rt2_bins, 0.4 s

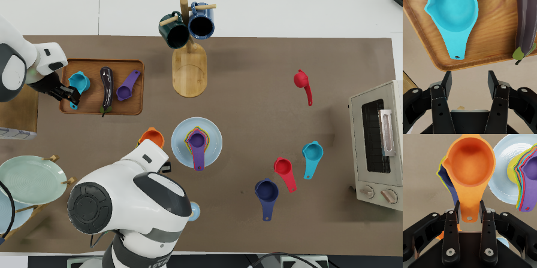R 443 141 131, 15 0 -99, 6 -100 1, 34. L 652 437 91, -19 7 -98, -27 -96 -2, 55. Camera 461 -5 753, 11 0 -99, 0 -100 0

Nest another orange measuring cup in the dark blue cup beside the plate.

0 125 134 118 128 128 128 255 133 135 123 128 129 125 98
